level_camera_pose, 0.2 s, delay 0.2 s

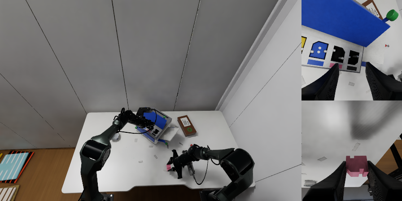R 137 926 267, -52 85 -6, 10 -1 -100, 34. L 7 794 490, 57 78 24, 80 -48 -36, 43. Camera 985, 1 74 67, 100 -2 0
R534731317448585494510499400034 L502699372557578524580452464043

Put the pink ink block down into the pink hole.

R524711338421561505478481404023 L506702354578562495562422508044
